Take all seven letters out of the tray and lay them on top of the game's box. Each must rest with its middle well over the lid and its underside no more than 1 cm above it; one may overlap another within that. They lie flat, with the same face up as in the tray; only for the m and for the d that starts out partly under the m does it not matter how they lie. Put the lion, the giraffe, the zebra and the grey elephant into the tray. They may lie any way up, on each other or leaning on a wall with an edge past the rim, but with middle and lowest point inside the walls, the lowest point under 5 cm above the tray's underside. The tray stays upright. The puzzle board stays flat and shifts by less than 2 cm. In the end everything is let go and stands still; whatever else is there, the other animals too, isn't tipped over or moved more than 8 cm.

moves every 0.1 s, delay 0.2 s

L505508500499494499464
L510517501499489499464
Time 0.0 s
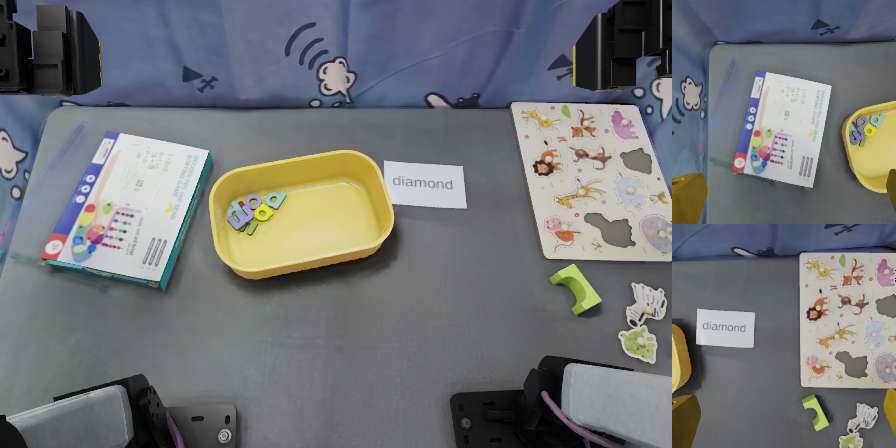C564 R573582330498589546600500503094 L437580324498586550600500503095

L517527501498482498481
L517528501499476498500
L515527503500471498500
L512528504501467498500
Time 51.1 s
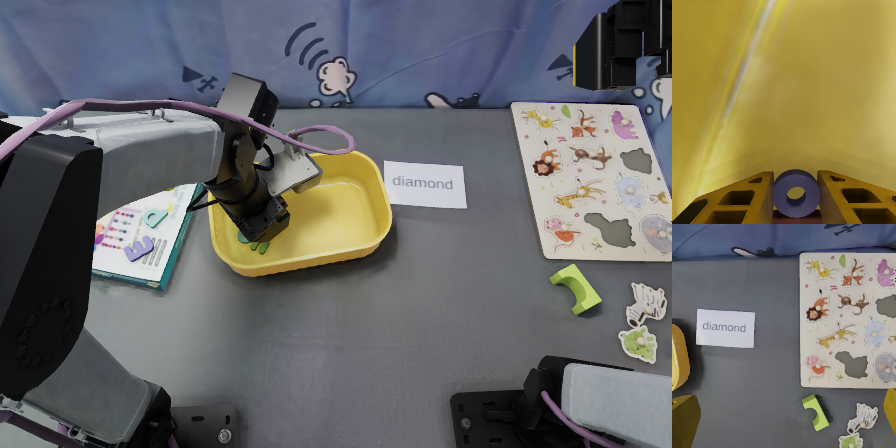C564 R573582330498589546600500503094 L481656327517598513561499421022

L501454501
L500444499
L483445495500498500490
L466452490499496500490
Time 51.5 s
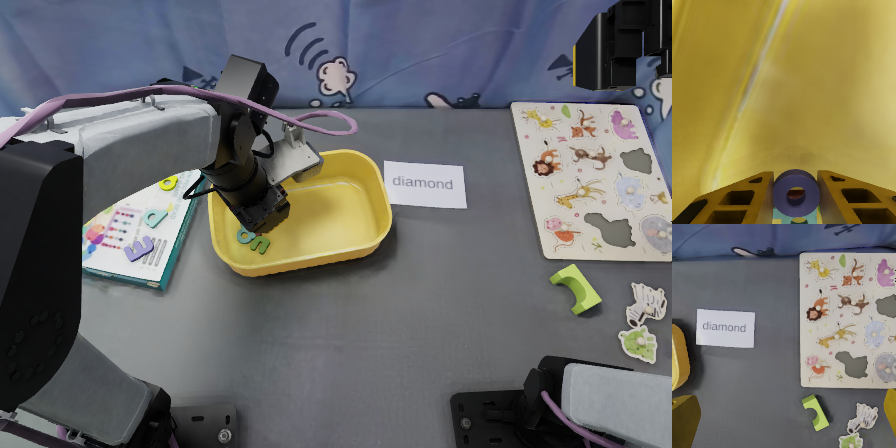C564 R573582330498589546600500503094 L481647329517598513561500421022

L453471485497495501490
L450485483497496501490
L456493484498499500490
L473497486
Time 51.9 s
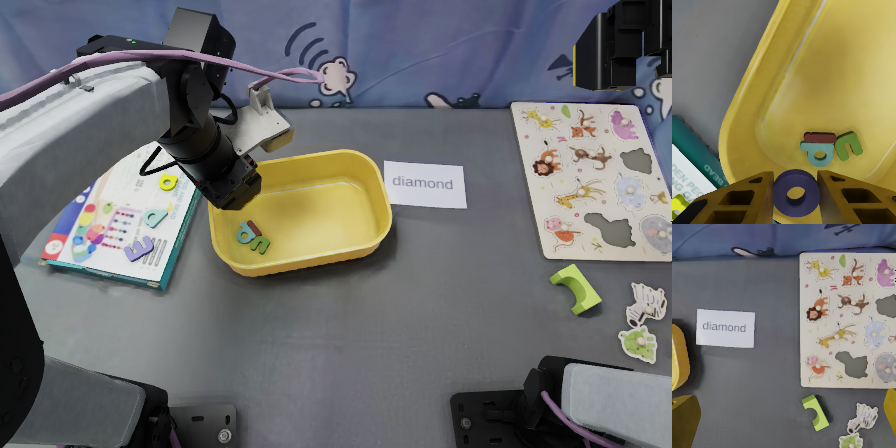C564 R573582330498589546600500503094 L469636329515598515568501427022

L474498487499502498490
L471497488500502498490
L462497488501500498490
L473496489
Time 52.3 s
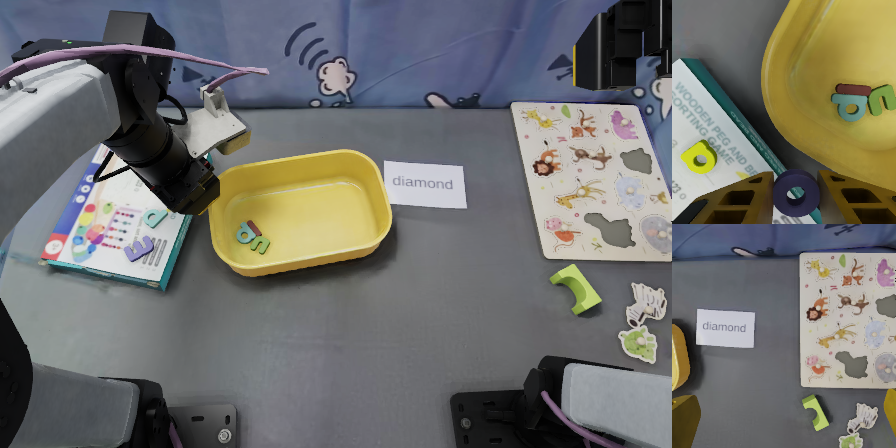C564 R573582330498589546600500503094 L457637327514598514571500430022

L475497489501502498490
L473497490501502498490
L467498489
L465502489501501498490
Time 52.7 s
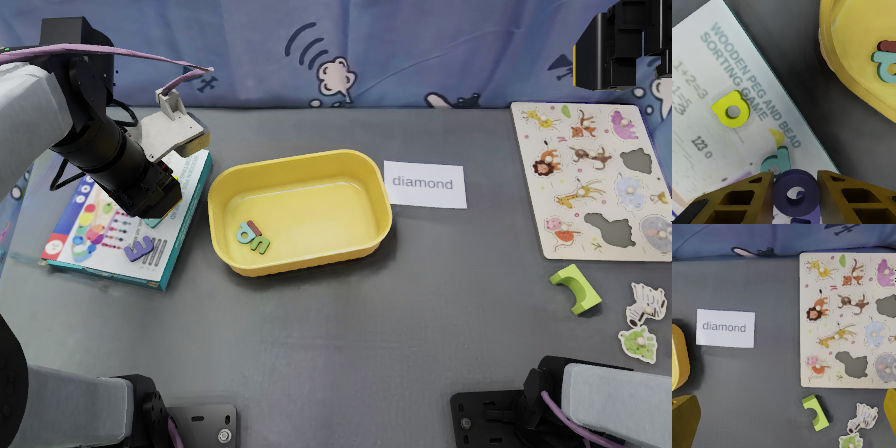C564 R573582330498589546600500503094 L446637326513598515574500433022

L471506490500502498490
L478508492500502497490
L487514494500503497490
L495515496501503497490
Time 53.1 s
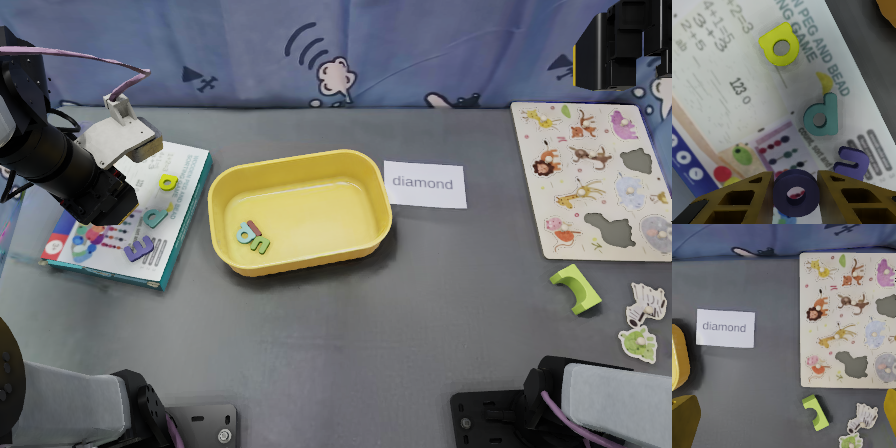C564 R573582330498589546600500503094 L433638323512598515577501436022

L500516498501502497490
L501513500502502498490
L500509501503501498490
L501507501503501498490
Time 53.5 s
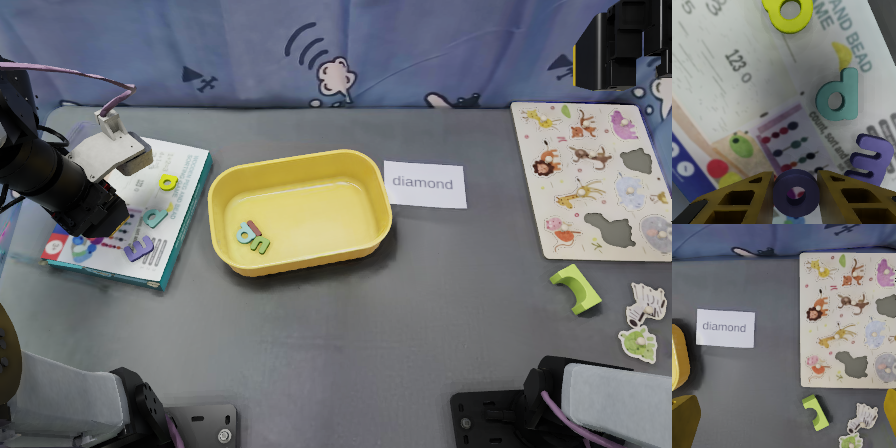C564 R573582330498589546600500503094 L431643322513598514577499436022

L501508500502501498490
L502509500
L503510499
L503508499
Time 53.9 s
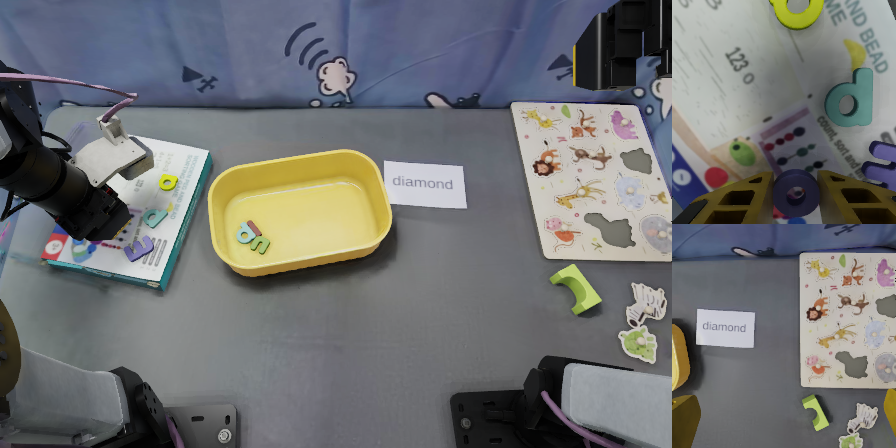C564 R573582330498589546600500503094 L431646322513598515577500436022

L503504499
L503501500
L503501499
L503501499
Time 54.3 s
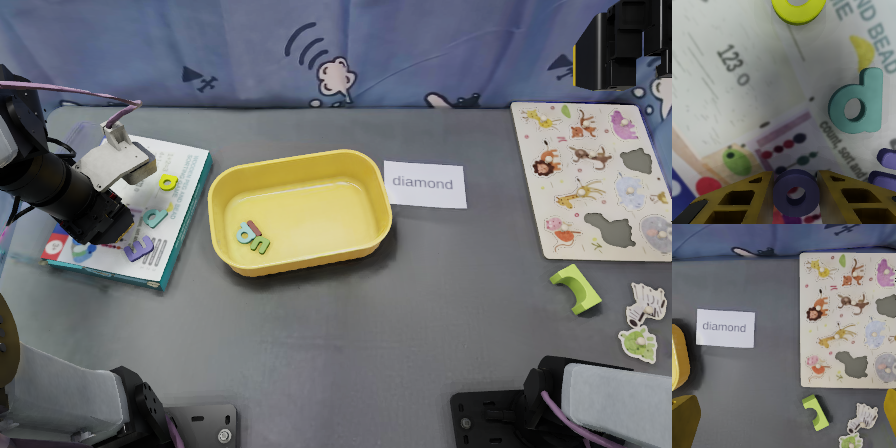C564 R573582330498589546600500503094 L431648322512598515577500436022

L503501498
L503500498
L502500499
hold
